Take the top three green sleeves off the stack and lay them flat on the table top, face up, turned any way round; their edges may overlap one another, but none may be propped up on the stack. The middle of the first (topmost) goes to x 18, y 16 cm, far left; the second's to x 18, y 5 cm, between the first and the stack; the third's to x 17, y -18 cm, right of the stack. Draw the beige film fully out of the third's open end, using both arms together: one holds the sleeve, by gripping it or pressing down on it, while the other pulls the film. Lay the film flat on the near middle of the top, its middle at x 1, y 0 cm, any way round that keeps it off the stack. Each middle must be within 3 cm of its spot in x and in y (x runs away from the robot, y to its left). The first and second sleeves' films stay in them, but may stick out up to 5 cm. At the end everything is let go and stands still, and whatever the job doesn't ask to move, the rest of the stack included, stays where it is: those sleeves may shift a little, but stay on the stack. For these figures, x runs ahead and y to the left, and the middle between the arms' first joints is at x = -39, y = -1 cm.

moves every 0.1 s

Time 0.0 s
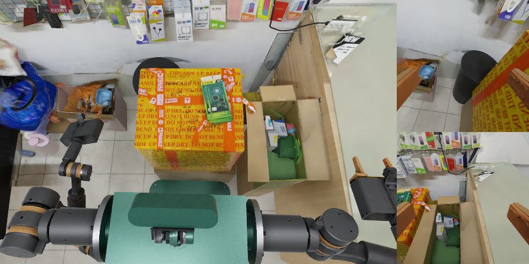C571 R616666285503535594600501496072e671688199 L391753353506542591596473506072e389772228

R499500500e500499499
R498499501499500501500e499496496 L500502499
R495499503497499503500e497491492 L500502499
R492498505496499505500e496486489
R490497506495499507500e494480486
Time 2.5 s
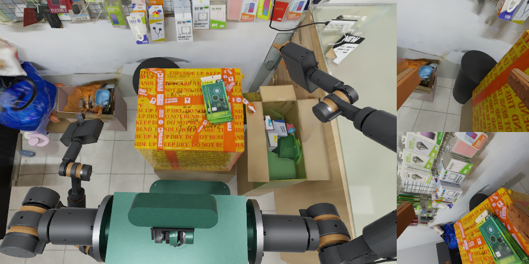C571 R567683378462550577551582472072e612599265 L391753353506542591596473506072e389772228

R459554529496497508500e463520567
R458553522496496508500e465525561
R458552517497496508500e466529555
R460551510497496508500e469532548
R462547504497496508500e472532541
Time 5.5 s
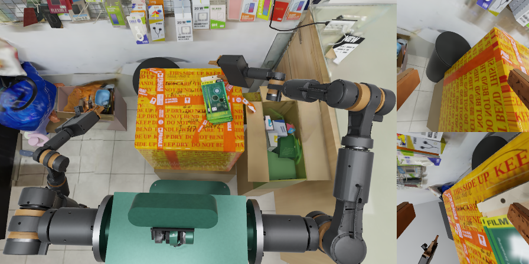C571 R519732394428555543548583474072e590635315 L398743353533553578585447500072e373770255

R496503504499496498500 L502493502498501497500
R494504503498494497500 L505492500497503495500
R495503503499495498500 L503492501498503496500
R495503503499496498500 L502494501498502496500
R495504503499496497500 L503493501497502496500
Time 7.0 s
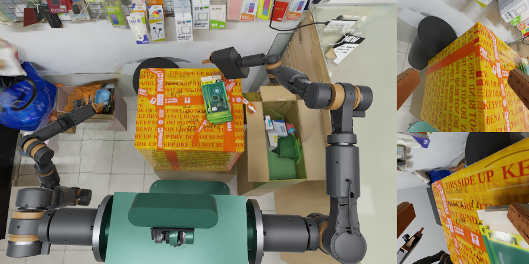C571 R513736397427563526560578479072e582644319 L403736353549555568575434500072e367765269

R500502500 L502498500
R500503500 L501498501499500498500
R500503500 L501498500
R500502500 L501498500500501499500
R500502500 L501498500499501499500
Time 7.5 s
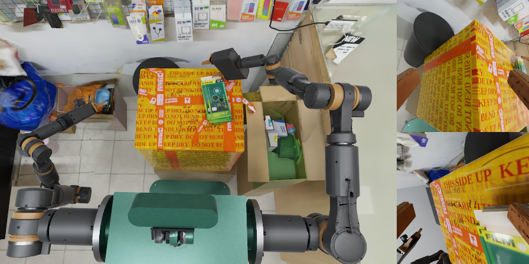C571 R513737397427563525560577479072e582645319 L404735353551555566573432500072e367765270

R500502500 L500498500499500499500
R500503500 L501497501500501498500
R500503500 L501498500
R500502500 L501498500499500499500e505499506
R501502500 L502498501499501499500e505499507
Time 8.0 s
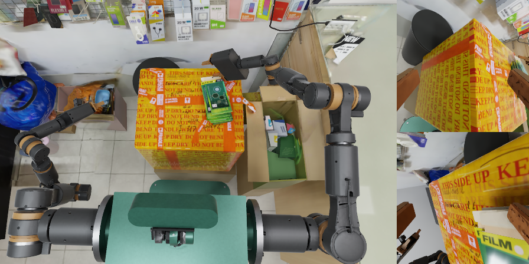C571 R513738397427563525560577479072e582645319 L404734353553555565572430500072e367764272

L501498501
hold
hold
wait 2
L506499502499501498500e501500502
L521497509499503494500e503499506
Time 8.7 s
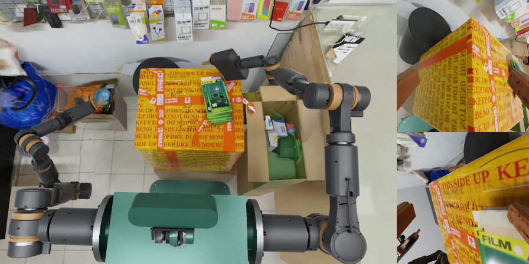C571 R513739397427563526560577479072e582645319 L407733354556553563569428500072e368763274

L540495518498505489500e506499510
L558494522496507485500e509498515
L574492522494509482500e512497519
L587491519492511481500e514495522
L596492512491512481500e516494523
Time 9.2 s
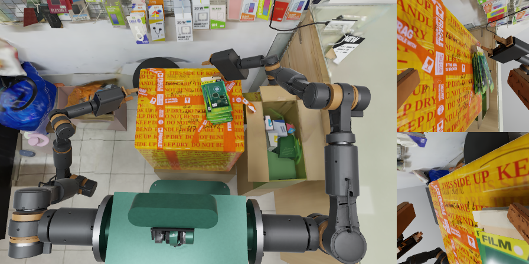C571 R513739397427563526560577479072e582645319 L446729364580538547542409500072e374762283

L600495504489511481500e517494522
L600498495487511483500e518492522
L594501487487511486500e518491523
L585503482487510488500e517491520
L573506479488508491500e516491517
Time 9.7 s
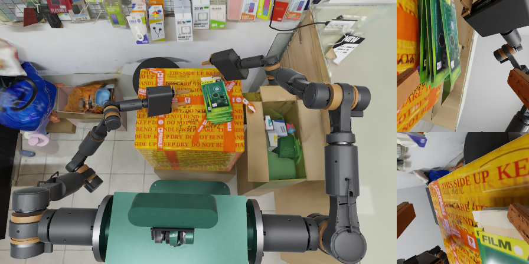C571 R513739397427563526560577479072e582645319 L496728357595521523516403519072e383758294

L559507480491506494500e514493514
L543507483493505496500e511494510
L524505489496503498500e506496506
L508502496e502499502
hold
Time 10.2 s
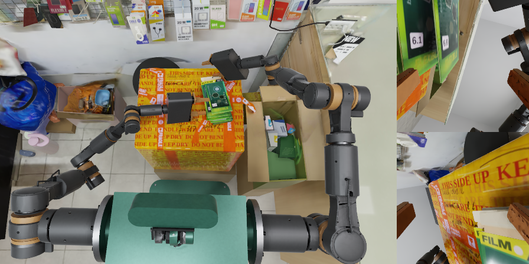C571 R513739397427563526560577479072e582645319 L512731351597517515513405527072e388755298

hold
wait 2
L503498501500501499500
L506498502500502499500
L508499502
L510501502
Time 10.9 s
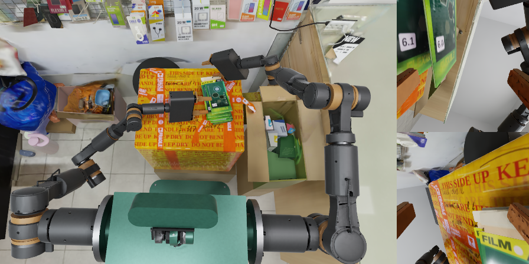C571 R513739397427563526560577479072e582645319 L514731352598517514512405527072e389754299

L511501502
L511501501
L510501501
L510502502
L506503501500500500460e510503496
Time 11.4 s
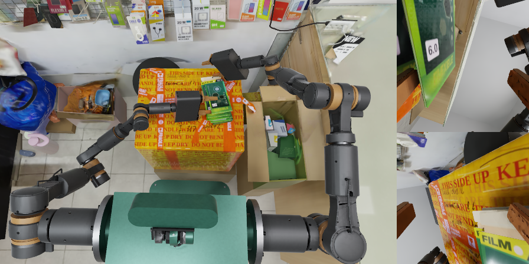C571 R513739397427563526560577479072e582645319 L520731352598517514513405527067e394754300

L502503499500500500460e507504494
L501503499500500500460
L500503499500500500460
R499496500 L500503499500500500461
R499492500 L500504499500500500472
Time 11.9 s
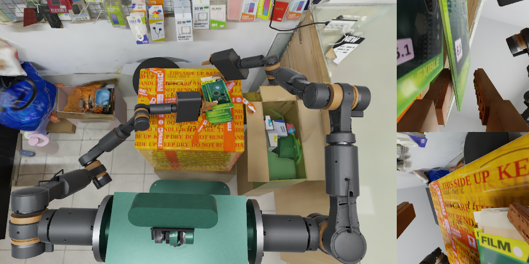C571 R513738397427563526560577479072e581645319 L520732352598516514512404527011e396755299

R500491501 L500504499500500500484
R500491501 L500504499500500500495
R500495500 L501498497
L502492494
L501494495e507503495
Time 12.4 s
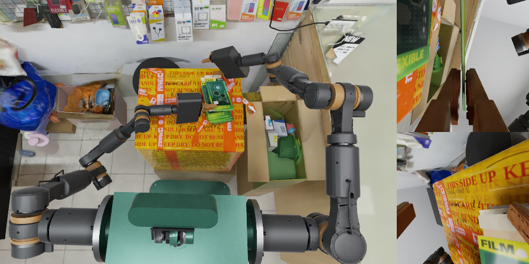C571 R513735398427563526560578479072e581643318 L521732350598517514513404527004e396756298

L500496495e506504494
L499495493
L499496494
L498495497
L497494498
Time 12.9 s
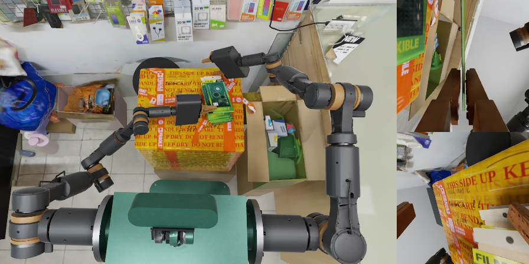C571 R513735398427563526560578479072e581643318 L520729348598517514512404527004e397757296

L497494499
L497495499
R500497500 L495493499
R500494500 L494490498
R500493500 L494488498e502500500
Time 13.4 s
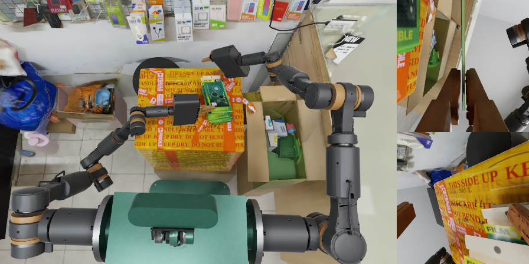C571 R513733398427563526560578479072e581642318 L517726346598517513513405527004e397756296

R500493500 L494488498e502500500
R500496500 L496493499
hold
hold
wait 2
L496503503500500501497e499499501
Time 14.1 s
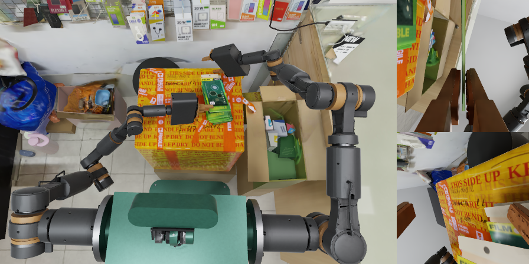C571 R513732398427563526560578479072e581641317 L516723346598517513513405527004e396756296

L485510512501500505497e495498502
L470517522503499509497e491497504
L456521529504499512497e486496505
L444523531503501513497e483494507
L435520528504502513497e481493507
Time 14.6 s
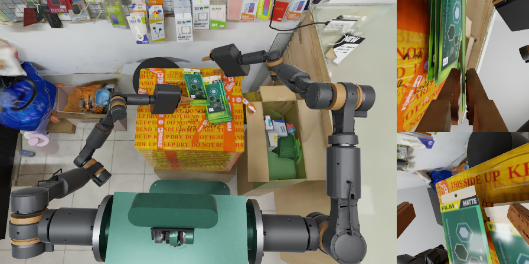C571 R513732398427563526560578479072e581641317 L494734359593535514532408521004e391754299

L430515522505504512497e481493506
L429510515504506511497e481492506
L431504509504506509497e482492506
L438499503505506506497e484493504
L448498500505506504497e487495503
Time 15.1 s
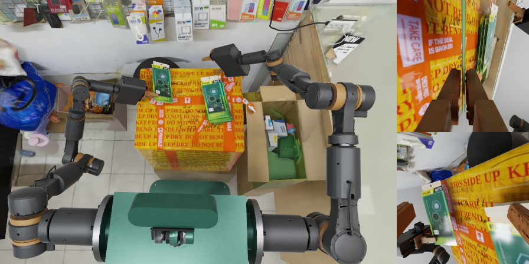C571 R513732398427563526560578479072e581641317 L458738365586550507550413507004e382751302

L461497498504505503497e491495502
L478497498502503501497e495497502
L492498500e498499501
hold
hold
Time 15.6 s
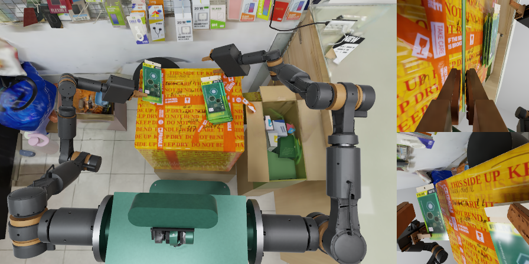C571 R513732398427563526560578479072e581641318 L450737365586551505551414503004e379750302

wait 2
R499501500 L500505500
L500509500
R498503500 L500511500
R496506499 L500511500
R496507499 L500510499
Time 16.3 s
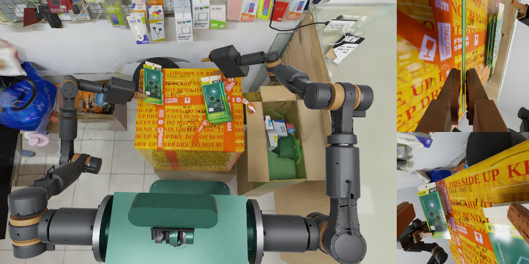C571 R512734397427564526560577479072e581642318 L450741365586551505551414502004e379751301

R497505500 L500510499
R497505500500499501500 L500511500
R497504499 L500511500
R498504500 L500506500500500501540
R498503500 L500502500500500501540
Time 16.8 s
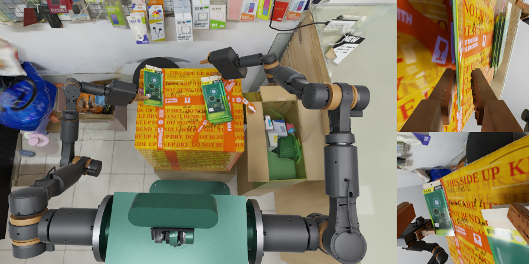C571 R511736397426563525560578479072e580644319 L450746365586552505552414502018e379752299

R498503500 L500500499500500501540
R499503500 L499500499500500501533
R499503500 L499500500500500501522
R499503500 L499500500500500502510
R500503500 L498501500499500505500
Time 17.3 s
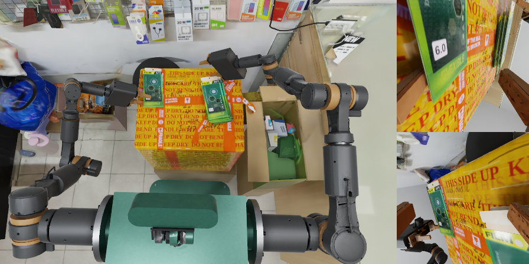C571 R511738397426563525560578479072e580645319 L449747365584554504554416503057e379752299

R500503500 L497502500499500507500
R500503500 L495500500500500505500
R500502500 L493500499500500504500
R499502500 L492501500500500503500
R499503500 L492501500500500503500
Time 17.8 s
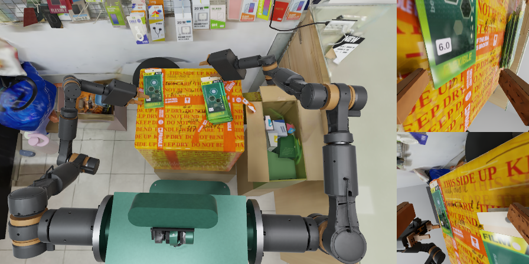C571 R511739397426563525559578479072e580646320 L446747365580560504560420503057e377750301

R500503500 L492500499
R500503500 L492500499
L492500500
L493499500
L493497499
